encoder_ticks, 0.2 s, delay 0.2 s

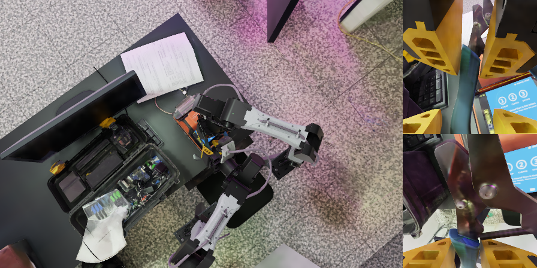R joints 32 98 95 -73 -21 50, 270 15 213, 1 43 -90, -24 -88 -42, 17. L joints -72 73 48 -36 -64 -34, 224 27 199, 92 7 -38, -8 -93 -37, 38. Camera 168 108 1429, 9 -7 -99, -59 -81 0
2418,3157,3134,1212,1813,2614,17,1229,2874,2597,1643,1325,1664,38

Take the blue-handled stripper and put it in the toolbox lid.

2417,3159,3133,1213,1816,2613,0,1232,2873,2590,1650,1326,1668,0
